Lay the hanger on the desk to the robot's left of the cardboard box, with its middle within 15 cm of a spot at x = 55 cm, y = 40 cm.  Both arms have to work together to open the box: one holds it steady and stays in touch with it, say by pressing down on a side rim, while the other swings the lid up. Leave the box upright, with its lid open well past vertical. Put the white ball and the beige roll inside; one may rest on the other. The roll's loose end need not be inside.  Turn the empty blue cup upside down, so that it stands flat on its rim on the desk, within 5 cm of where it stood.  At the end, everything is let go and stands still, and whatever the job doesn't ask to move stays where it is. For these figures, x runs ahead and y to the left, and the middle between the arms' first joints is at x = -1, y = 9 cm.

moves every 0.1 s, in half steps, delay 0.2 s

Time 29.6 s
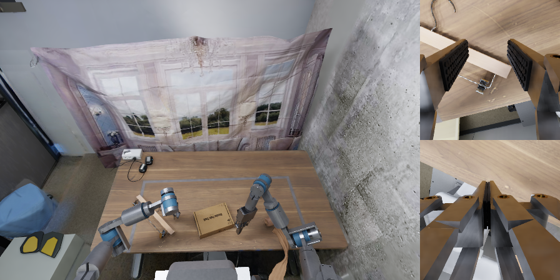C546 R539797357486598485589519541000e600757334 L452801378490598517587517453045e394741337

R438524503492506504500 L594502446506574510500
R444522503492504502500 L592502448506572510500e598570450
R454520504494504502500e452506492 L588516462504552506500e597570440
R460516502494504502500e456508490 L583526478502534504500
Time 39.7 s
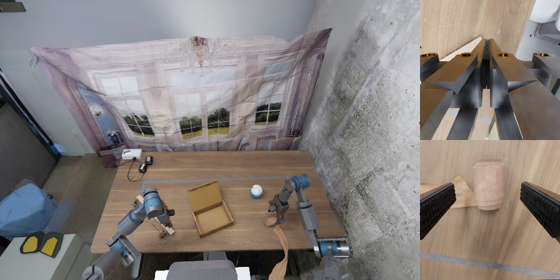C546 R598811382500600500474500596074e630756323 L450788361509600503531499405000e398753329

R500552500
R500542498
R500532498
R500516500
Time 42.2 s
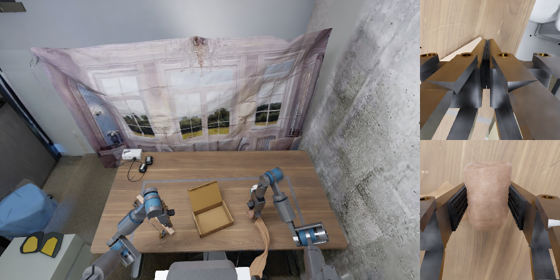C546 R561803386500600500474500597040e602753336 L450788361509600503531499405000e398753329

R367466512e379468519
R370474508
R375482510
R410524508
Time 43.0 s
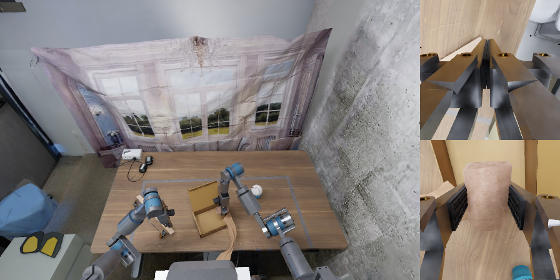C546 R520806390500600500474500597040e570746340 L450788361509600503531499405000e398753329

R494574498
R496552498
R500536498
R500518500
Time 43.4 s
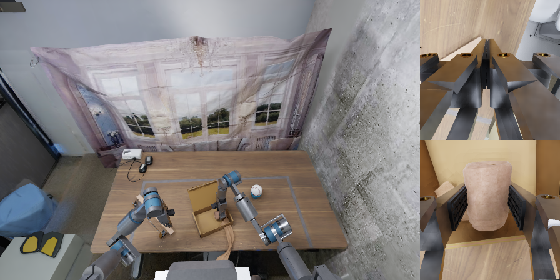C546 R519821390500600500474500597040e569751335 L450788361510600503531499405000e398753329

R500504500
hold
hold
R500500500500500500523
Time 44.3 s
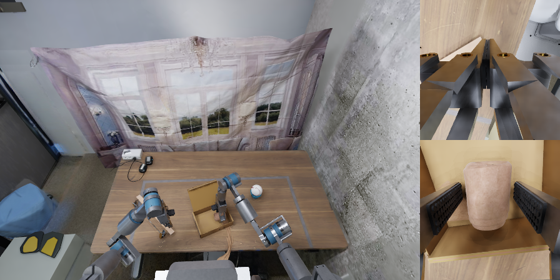C546 R519823390500600500474500597060e569752335 L450788361510600503531499405000e398753329

R504432502502504500500
R510408504502506502500
R541420524504526506500
R570442539506548510500e536504506
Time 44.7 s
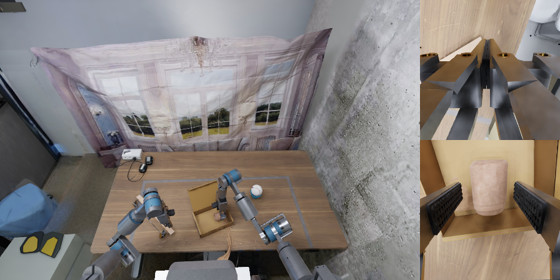C546 R520810390500600500476500597060e570750337 L450788361510600503531499405000e398753329

R588466546506556510500e542518496
R590482544505556512500
R592486546505556512500
R592488546505558512500
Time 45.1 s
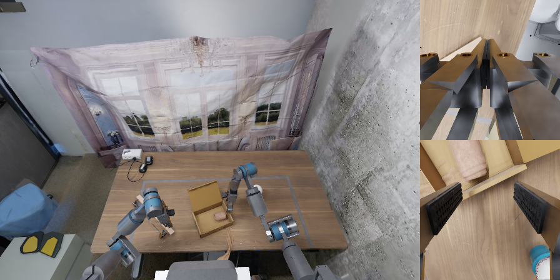C546 R536800399493600506514495599060e578750338 L450788361510600503531499405000e398753329

R590488546505558512500
R592488546506558510500
R592486548508558510500
R590486548507558512500
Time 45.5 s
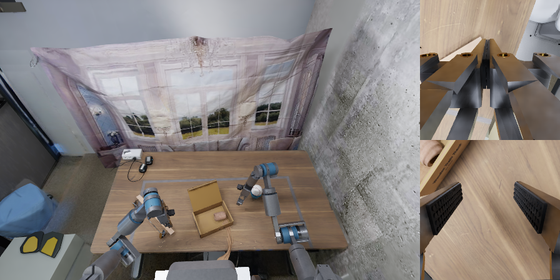C546 R555798408489598514555494583060e588753337 L450788361510600503531499405000e398753329

R592486546505556512500
R592486546505556512500
R582494544506552510500
R574502541506548508500
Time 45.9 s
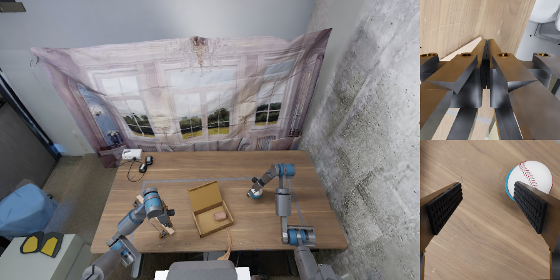C546 R571795417488597523583497556060e594754336 L450788361510600503531499405000e398753329

R541520530504528504500
R511536519502508502500
R500524508
R500506500
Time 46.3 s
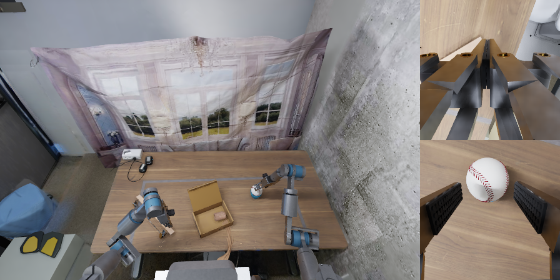C546 R583797425491595529595500531060e597754335 L450788361510600503531499405000e398753329

hold
hold
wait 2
R498514506500500500533
R496530510500500500533
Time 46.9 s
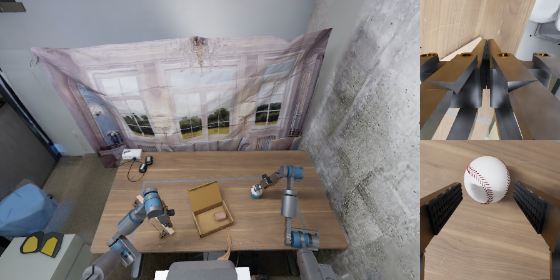C546 R583799426490595529595500531060e597756334 L450788361510600503531499405000e398753329

R493538512500500500523
R493540514500500500507
R493540514
R493540514
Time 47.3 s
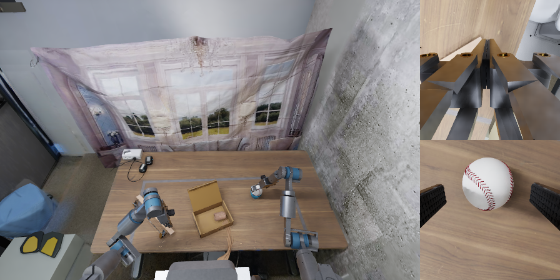C546 R582805428490595530595500531091e596756334 L450788361510600503531499405000e398753329

R495534512
R496528508
R498516504
R500506502
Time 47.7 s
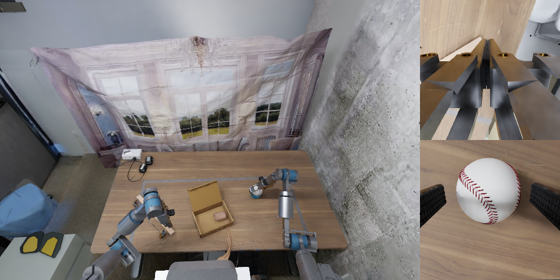C546 R581813431490595530595500531091e596757333 L450788361510600503531499405000e398753329

R500500500
hold
hold
R500500500500500500460
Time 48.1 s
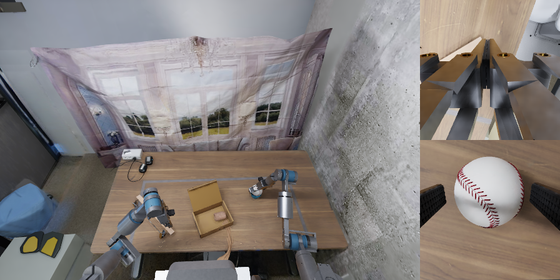C546 R581814431490595530595500531091e595758333 L450788361510600503531499405000e398753329

R500500500500498500460
R500500500500500500460
R500498500500500500460
R502500500500500500460
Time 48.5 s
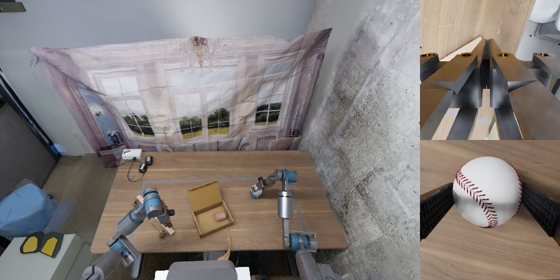C546 R581814431490595530595500532071e595758333 L450788361510600503531499405000e398753329

R500500500500500500460
R500482500
R500466500
R486442493500504500490
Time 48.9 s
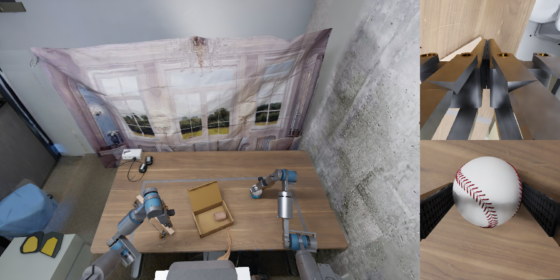C546 R581814430490595529595500532071e595757333 L450788361510600503531499405000e398753329

R475424487500508500490
R437448465502516500490
R406480446502524498490
R389498433500526498490
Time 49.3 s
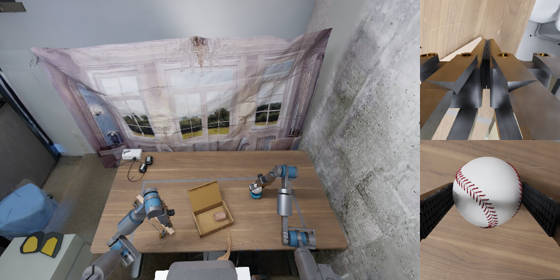C546 R575800427493595531597500524071e590756334 L450788361510600503531499405000e398753329

R391496435500528500490
R391496435502528500490
R391496435502526500490
R389496435500526500490
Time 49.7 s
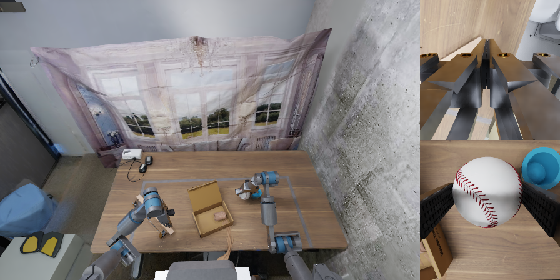C546 R552800413500595532600500502072e575760328 L450788361510600503531499405000e398753329

R391496435500528498490e435494479
R391496435502528498490e443490483
R393494437502526498490
R393494437502526500490
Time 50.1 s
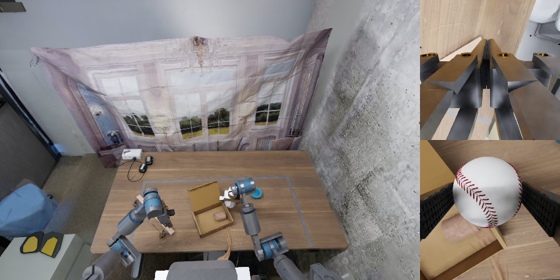C546 R529800400507595532598499480072e559760321 L450788361510600503531499405000e398753329

R391494435502526500490
R403512442500524500490e464470504
R414526450500520498490e494468534
R453552472500510498490
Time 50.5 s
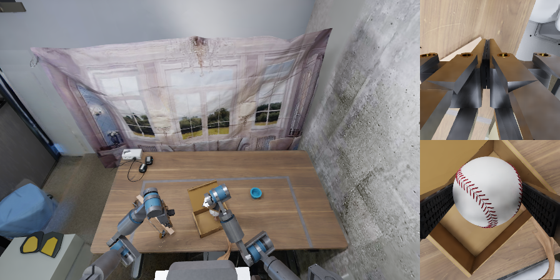C546 R507800386513594530592500460072e547756317 L450788361510600503531499405000e398753329

R478570491
R490574494
R496566496
R500546498e518510505
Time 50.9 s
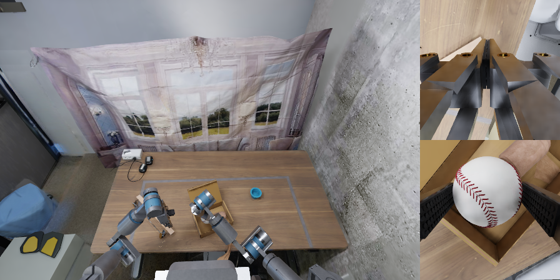C546 R500811383515594530590499456072e547755319 L450788361510600503531499405000e398753329

R500532498e519504513
R502514502
R502504502
hold
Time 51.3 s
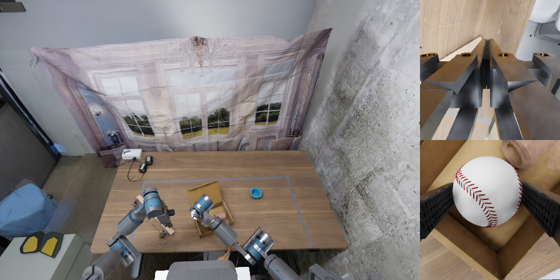C546 R500820382516594529590499456072e550758318 L450788361510600503531499405000e398753329

hold
hold
R500498500500500500517
R500498500500500500517
R498496500500500500516
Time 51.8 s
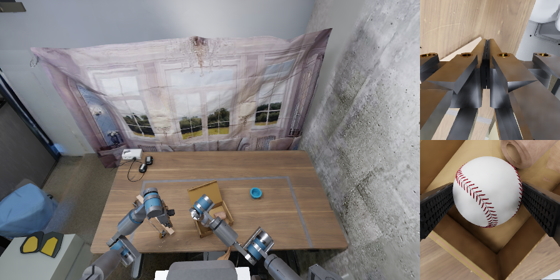C546 R500820382516594529590499455072e550758318 L450788361510600503531499405000e398753329

R500494498500500500506
R498476496
R496460494e501482522
R502430492504498498500e505476530
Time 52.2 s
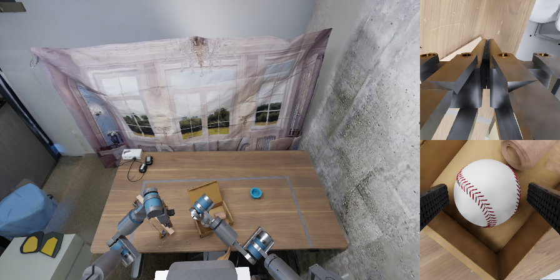C546 R501818382516594530589499455086e550757320 L450788361510600503531499405000e398753329

R510406492506498498500
R555434516518492495500
R594468538528486493500
R620498543532484491500
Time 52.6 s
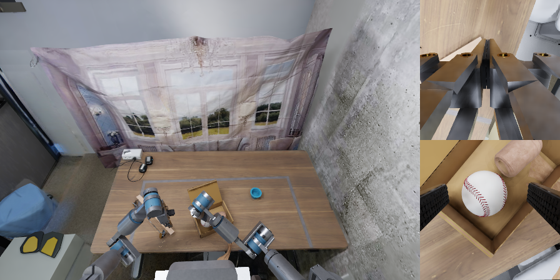C546 R504802382515592537591502459086e556757323 L450788361510600503531499405000e398753329

R622506547534484492500
R624510548534484492500
R624510548534484492500
R624512546535484490500
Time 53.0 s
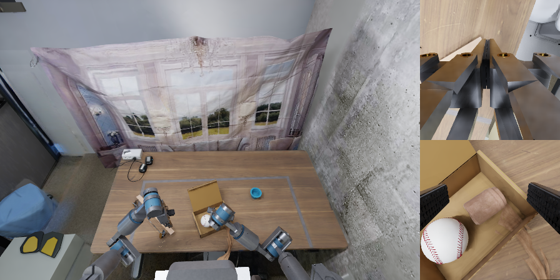C546 R528802392514578560596505471086e582767322 L450788361510600503531499405000e398753329

R624512546535484490500
R624510546534484492500
R624508546532484491500
R626508546533484489500
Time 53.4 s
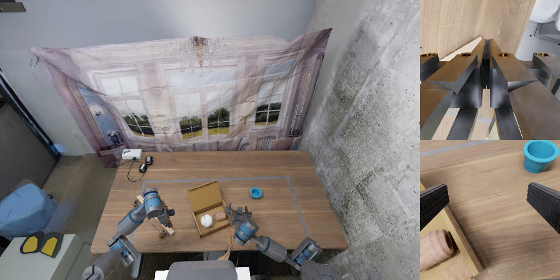C546 R553804403510559580599505484086e615771311 L450788361510600503531499405000e398753329

R624508546535484490500e633470390
R600528541526486491500e585482398
R579550534520490493500
R539552524510494496500
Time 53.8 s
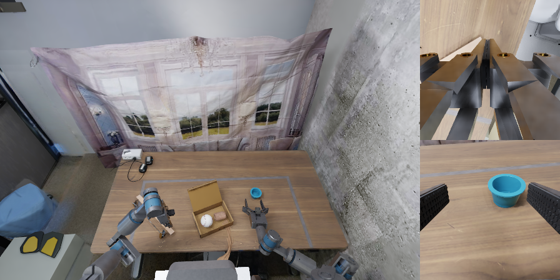C546 R577807412503539592600501497086e641767295 L450788361510600503531499405000e398753329

R511550515
R498524508e483518485
R498506500e489512485
hold
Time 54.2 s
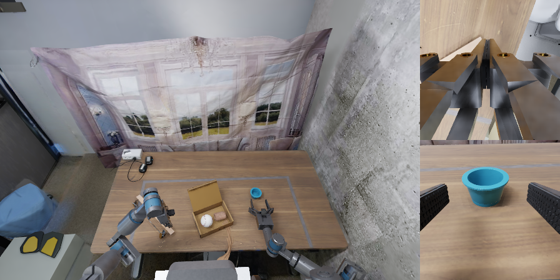C546 R582815416501534594600500499086e644767289 L450788361510600503531499405000e398753329

hold
hold
R497512512500500500507
R495524524500500500507
R494524534500500500505
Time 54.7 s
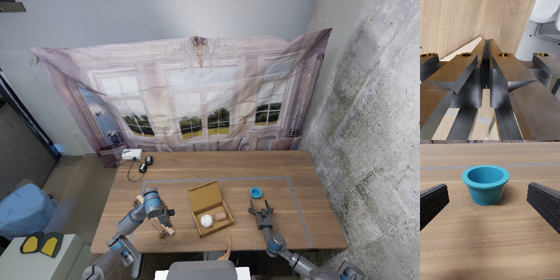C546 R582817417501535594600500499087e642769288 L450788361510600503531499405000e398753329

R496520540e471516511
R498516542e471516511
R498516540
R496514534
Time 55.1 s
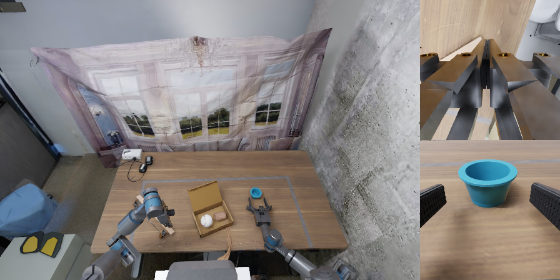C546 R581822424501535594600500499091e638771291 L450788361510600503531499405000e398753329

R499510530
R499506516
R498500504
hold
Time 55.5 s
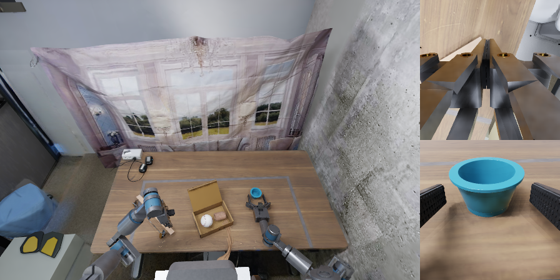C546 R581823431501534594600499499091e635772293 L450788361510600503531499405000e398753329

hold
hold
R500500500500500500460
R500500500500500500460
R500500500500500500460
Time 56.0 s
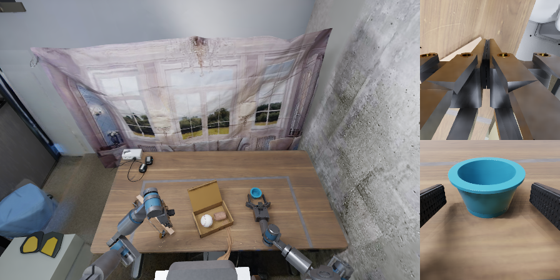C546 R581823431501534594600499499082e635772294 L450788361510600503531499405000e398753329

R500500500500500500460
R500500500500500500460
R500500500500500500460
R500482500
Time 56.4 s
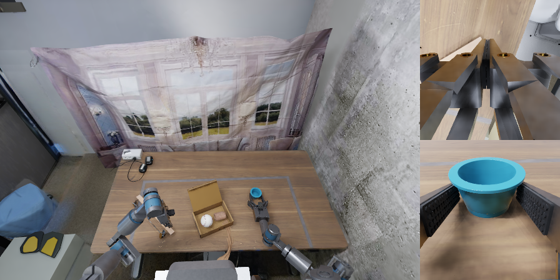C546 R581823431501534594600499499066e635772294 L450788361510600503531499405000e398753329

R500464500
R502460502499494482490
R502464502498486462490
R502468504498480446490
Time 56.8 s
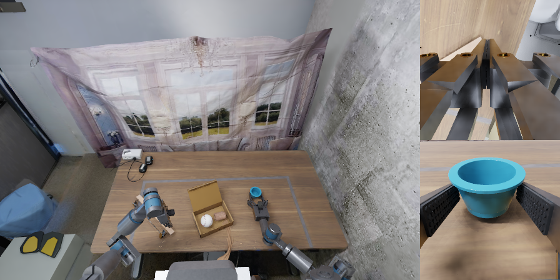C546 R580819430501535594600497500066e636770295 L450788361510600503531499405000e398753329

R502470504499476434490e513486513
R502474506500470420490e509488512
R502482506500466410490
R502486508498464406490
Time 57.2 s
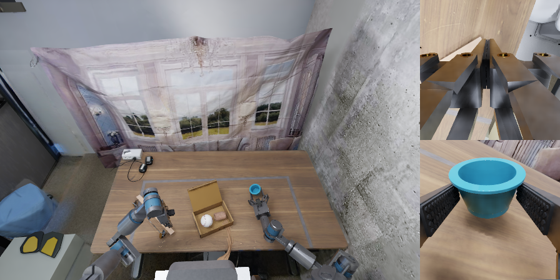C546 R580812431501535594587453517066e640766300 L450788361510600503531499405000e398753329

R504488510498464404490
R503490512498462402490e505486518
R501492512498462402490e502492510
R500498508498464406490
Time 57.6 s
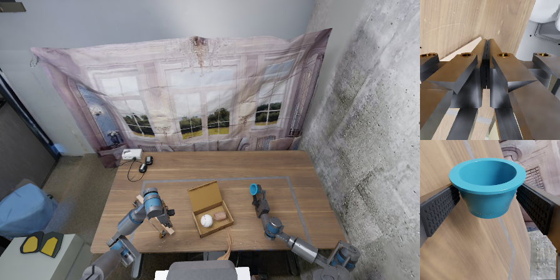C546 R581809433501536593525410535066e644759307 L450788361510600503531499405000e398753329

R502496510498462404490
R501496512498460404490
R501500512498462404490e496502504
R499504512498464412490e492508500
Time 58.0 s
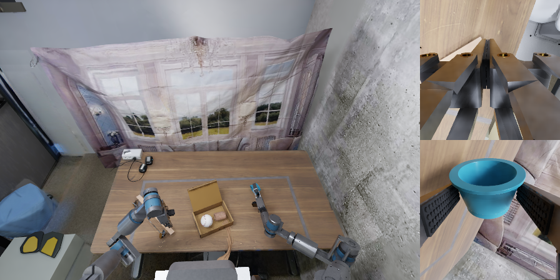C546 R581809435500537593447421532066e644756311 L450788361510600503531499405000e398753329

R498506510498466420490
R502516506499474434490
R500524506500478444490e486516493
R498528502500482460490e487522487
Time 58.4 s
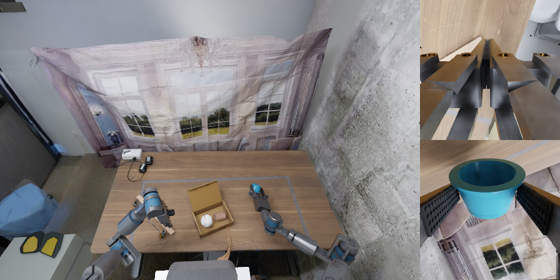C546 R581810437501538592403477510066e644756312 L450788361510600503531499405000e398753329

R500528500499488474490
R500526496501494486490
R500524492e487528475
R499522486e486534465
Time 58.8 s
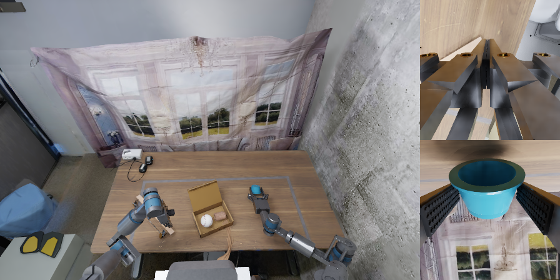C546 R581816437501538592400499501066e642759311 L450788361510600503531499405000e398753329

R501524482
R499526482
R501524482e487526467
R501520486e484532463
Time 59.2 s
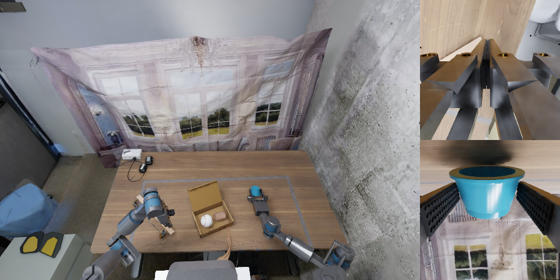C546 R581819436500537593400500500066e640763306 L450788361510600503531499405000e398753329

R501522486
R500514492
R500506498
R500504498
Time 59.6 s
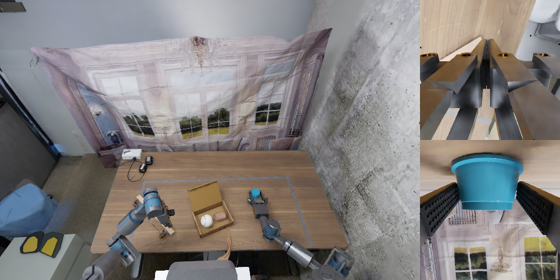C546 R581822433500537593400501500066e638767301 L450788361510600503531499405000e398753329

R500504498e494506494
R500506498e494506494
R500506496
R500504496
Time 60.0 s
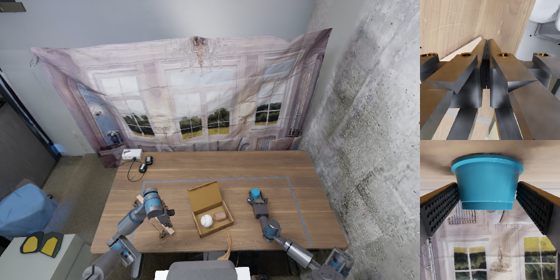C546 R581822434500537593400501500066e638768300 L450788361510600503531499405000e398753329

R500504498
R500506498
R500506496
R500504496
R500504498
R502506498
R500502496498502502521
R500500498498502502521
R500498496498502502519
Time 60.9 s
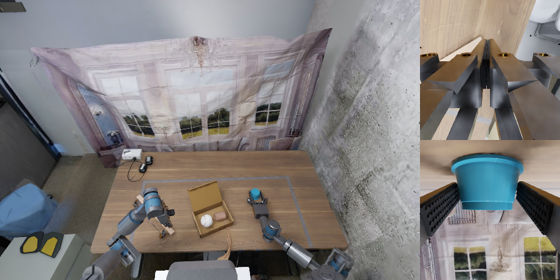C546 R580822433500537593400501500066e637768300 L450788361510600503531499405000e398753329

R500490496500500500506e491516476
R501482480e498516462
R502480462
R502458448
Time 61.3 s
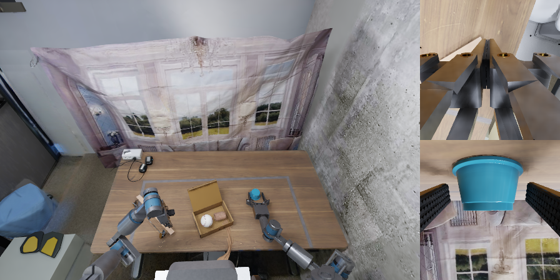C546 R580821431500538592400500500084e638769297 L450788361510600503531499405000e398753329

R503442438
R502430444
R504424454
R503438468
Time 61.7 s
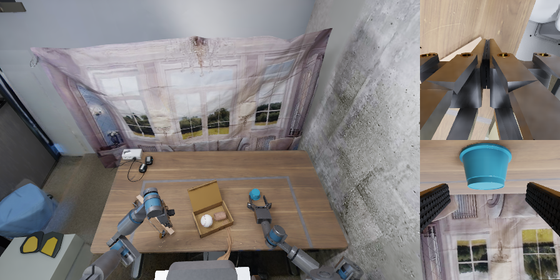C546 R580810419500539592400500500084e642767291 L450788361510600503531499405000e398753329

R503456476
R503478488
R502494498
hold
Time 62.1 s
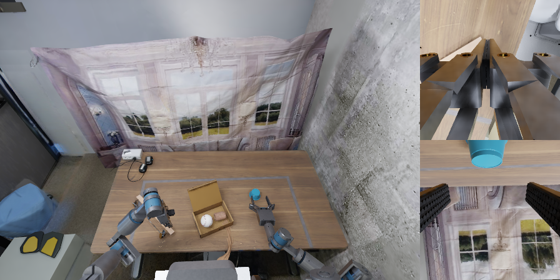C546 R580800414500539592400500500084e646765290 L450788361510600503531499405000e398753329

hold
hold
hold
hold
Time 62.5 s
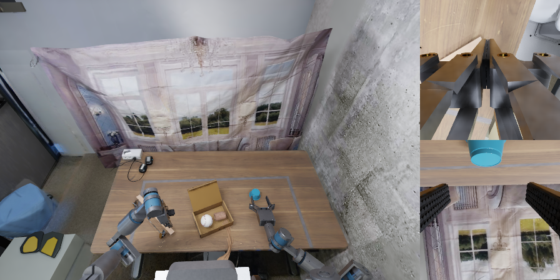C546 R580800414500539592400500500084e646765290 L450788361510600503531499405000e398753329

hold
hold
hold
hold
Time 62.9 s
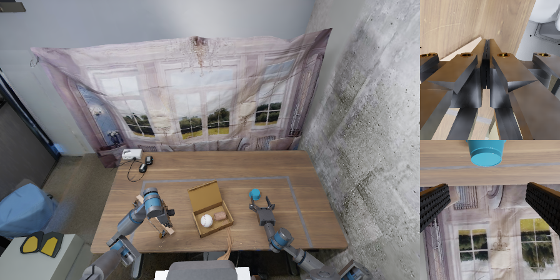C546 R580800414500539592400500500084e646765290 L450788361510600503531499405000e398753329

hold
hold
hold
